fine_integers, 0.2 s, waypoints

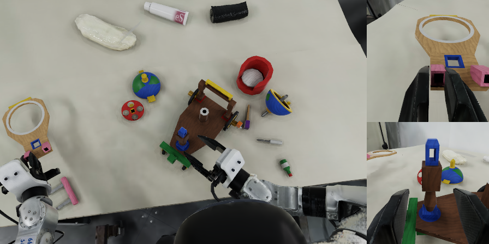R 262 2 103, 72 70 0, 70 -72 0, 46. L 298 394 71, 87 39 -30, 41 -91 1, 14. Camera 94 49 686, 37 -5 -93, -13 -99 0
26233,202,10292,-17734,-7171,-17649,4553,29779,39434,7127,-22991,-4961,-16981,1382

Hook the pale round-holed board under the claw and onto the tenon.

26226,207,10292,-17666,-7267,-17670,4548,33220,35830,9594,-23767,-4957,-16908,0
